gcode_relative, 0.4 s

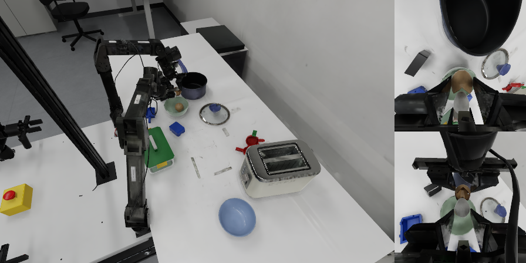R 301 212 129, 59 41 -70, 78 -51 35, 34. L 350 266 109, 23 -22 -95, 77 -55 32, 48. Camera 123 -568 798, 24 58 -78, 92 -39 0

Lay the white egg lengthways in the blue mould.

T1 G91 G1 X-38.3 Y6.7 Z-19.1 A6.6 B1.9 C6.5 S0.0
T2 G91 G1 X0.0 Y0.0 Z0.0 A0.0 B0.0 C0.0 S4.6
